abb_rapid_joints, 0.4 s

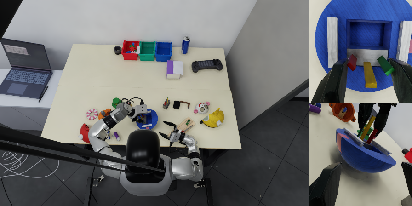R joints -6 -25 7 20 1 -54 47, 248 -68 72, 43 90 -1, 73 -35 59, 64. L joints -67 47 -51 -3 -25 55 -57, 306 51 81, 6 -51 -86, -99 -13 0, 44. Camera -110 -47 1058, 47 3 -88, 2 -100 -2
T_ROB_R: MoveAbsJ [-6.2,-24.7,7.1,20.1,1.0,-54.4,47.4], vmax, fine, tool0;
T_ROB_R: g_MoveTo 64.4;
T_ROB_L: MoveAbsJ [-67.1,46.5,-50.9,-2.8,-24.6,55.0,-56.9], vmax, fine, tool0;
T_ROB_L: g_MoveTo 44.1;

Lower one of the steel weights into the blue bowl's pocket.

T_ROB_R: g_MoveTo 64.5;
T_ROB_L: MoveAbsJ [-70.7,44.0,-53.3,-2.2,-23.5,58.0,-57.5], vmax, fine, tool0;
T_ROB_L: g_MoveTo 0.2;
